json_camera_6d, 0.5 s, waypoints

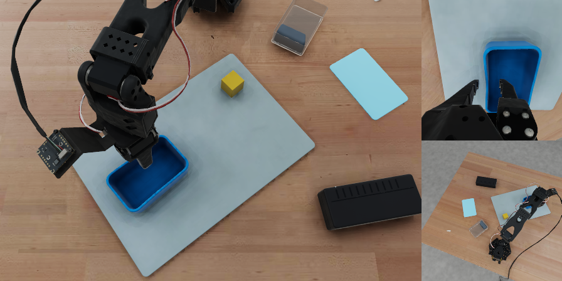R -93 21 442, -5 45 89, 67 68 -30, 24. Camera 464, 0 -34 -94
{"arm": {"position": [-0.093, 0.021, 0.442], "rotation": [0.743, -0.583, 0.330, 0.668, 0.679, -0.304], "gripper": 0.024}}

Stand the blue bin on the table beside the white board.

{"arm": {"position": [-0.093, 0.022, 0.451], "rotation": [0.742, -0.595, 0.309, 0.670, 0.683, -0.292], "gripper": 0.000}}
